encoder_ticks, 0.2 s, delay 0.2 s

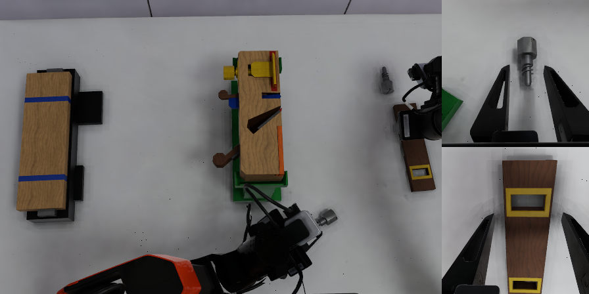R joints 2 114 -80 36 1 -3, 393 -312 21, 27 3 -96, 9 -100 -1, 62. L joints -69 116 -43 -48 8 0, 206 -104 37, 43 -75 -51, -87 -50 0, 32. Camera 75 57 913, 30 0 -95, -2 -100 0
2066,3350,1143,2455,2062,2015,62,1260,3363,1562,1505,2141,2044,32

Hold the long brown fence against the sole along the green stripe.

2069,3355,1153,2443,2059,2023,20,1260,3363,1562,1505,2141,2044,32
